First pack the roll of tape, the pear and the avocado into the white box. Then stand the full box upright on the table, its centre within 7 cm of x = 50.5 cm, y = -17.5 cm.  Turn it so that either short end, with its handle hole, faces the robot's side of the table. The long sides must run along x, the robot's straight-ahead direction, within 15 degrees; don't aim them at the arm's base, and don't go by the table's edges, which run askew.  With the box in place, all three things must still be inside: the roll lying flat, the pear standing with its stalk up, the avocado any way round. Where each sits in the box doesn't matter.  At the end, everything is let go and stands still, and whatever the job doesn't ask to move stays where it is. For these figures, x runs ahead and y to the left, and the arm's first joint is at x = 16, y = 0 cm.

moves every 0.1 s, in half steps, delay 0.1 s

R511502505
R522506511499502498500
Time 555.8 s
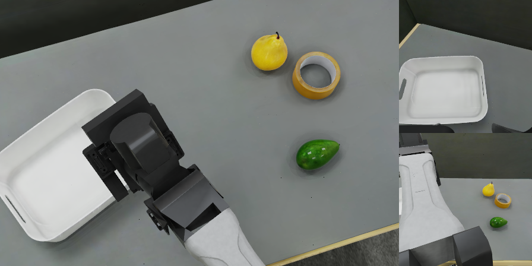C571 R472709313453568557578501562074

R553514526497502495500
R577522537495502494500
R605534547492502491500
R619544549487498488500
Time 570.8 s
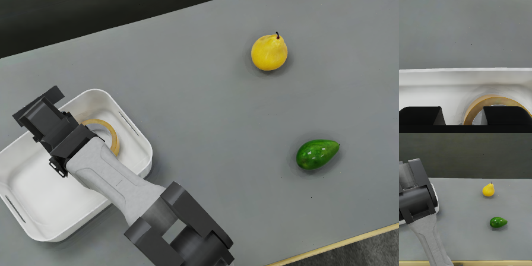C571 R437757327468586539577500564011

R502498501500500500518
hold
R501486498
R501472498
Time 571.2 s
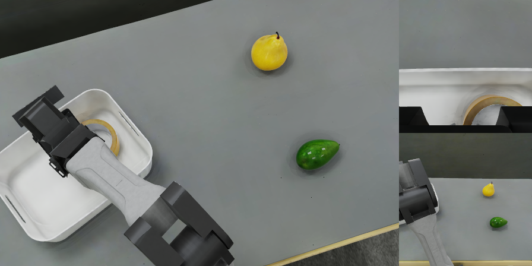C571 R438757327468586539577500564030

R502432501
R496390507505502506500
R510352517508514509500
R529330521509526511500
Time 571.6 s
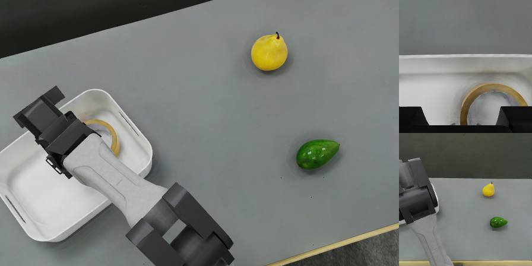C571 R441753324474591534577498564030

R568344524507546510500
R601372532507564510500
R629416529503576505500
R638448526499582504500
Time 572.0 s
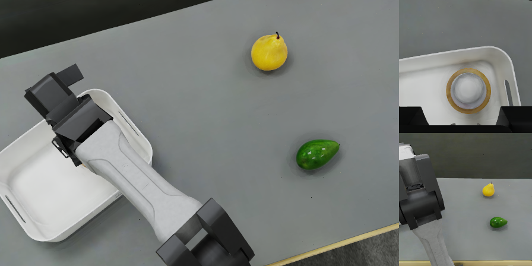C571 R453735325481592536588499548030

R644480513493584502500
R646498505491584502500
R646506505491582502500
R644506505493582504500
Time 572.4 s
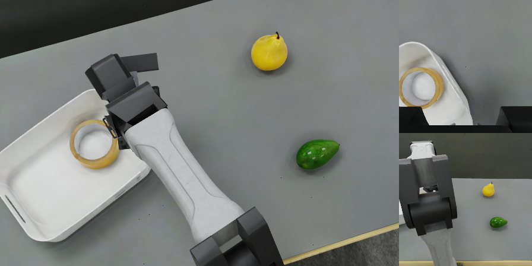C571 R478734327497594533600500509030

R645504503493580504500
R644506500492580506500
R641506502494578507500
R637508501493578508500
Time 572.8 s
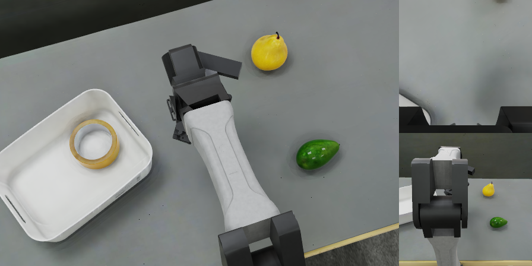C571 R503738328510597524594499467030

R636508498495576511500
R634510498494576513500
R628514496494574513500
R624518497494572515500
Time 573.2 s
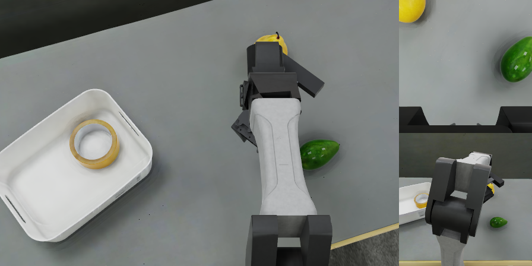C571 R528741328514598514573499432030

R604522499494562515500
R588518505496554513500
R558504515502538509500
R540494520505528506500
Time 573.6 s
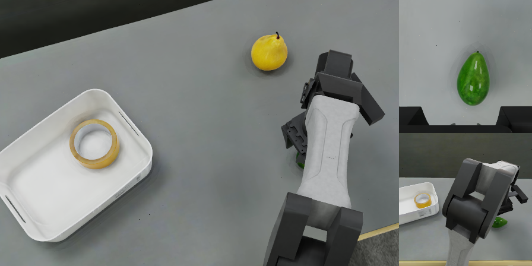C571 R547746325511599503547498412030

R519488520505516504500
R510488517506512502500
R506490516506508502500
R507490512504508501500
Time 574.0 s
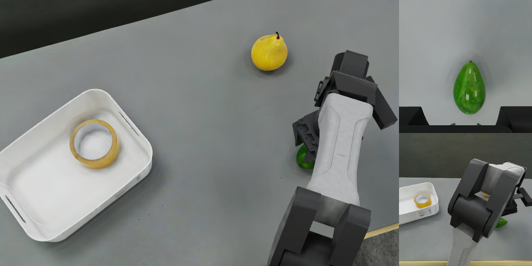C571 R550746326509600503541499409030

R507490512504506499500
R507490512504506499500
R507492510504506499500
R506494508
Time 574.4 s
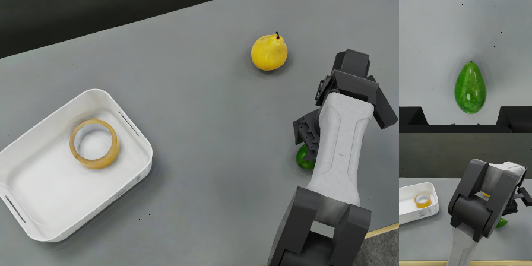C571 R550745327509600504540500408030

R503498503
hold
hold
hold
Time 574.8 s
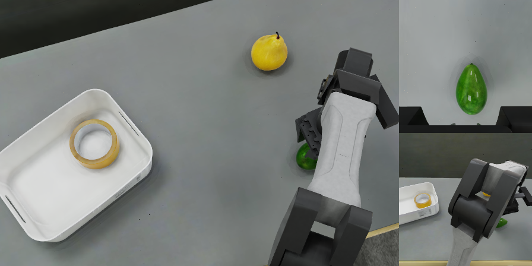C571 R551745327509599505538501408030

R508504500500498500540
R517508499500498500540
R532520499500496500529
R542530500501492498508
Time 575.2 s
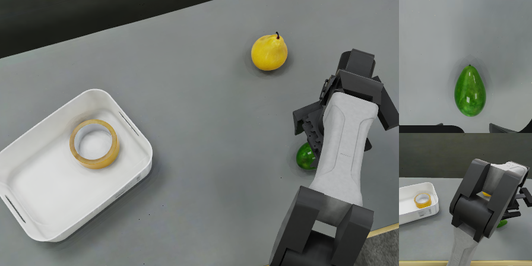C571 R552745327509600504537501407070

R533544501501492498500
R515556498498490499500
R500556492496492501500
R494556484491492502500
